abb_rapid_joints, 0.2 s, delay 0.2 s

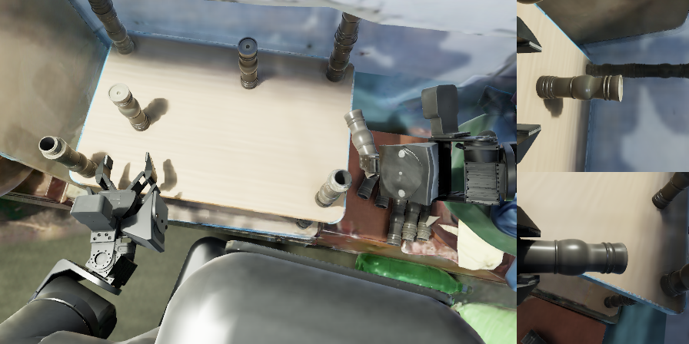R joints -28 -56 32 -114 -115 65 -34, 398 -146 389, 26 51 -82, 45 -82 -36, 37. L joints 62 26 5 -137 22 -6 30, 305 334 381, 95 25 -17, 26 -97 0, 72. Camera 129 30 1038, 29 6 -95, 20 -98 0
T_ROB_R: MoveAbsJ [-28.2,-55.8,32.2,-113.8,-115.2,65.4,-34.5], vmax, fine, tool0;
T_ROB_R: g_MoveTo 36.9;
T_ROB_L: MoveAbsJ [61.7,26.3,4.9,-137.1,22.3,-6.0,30.3], vmax, fine, tool0;
T_ROB_L: g_MoveTo 71.8;

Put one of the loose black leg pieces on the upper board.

T_ROB_R: MoveAbsJ [-44.7,-36.8,42.3,-101.4,-120.8,65.2,-48.2], vmax, fine, tool0;
T_ROB_R: g_MoveTo 20.7;
T_ROB_L: g_MoveTo 71.6;
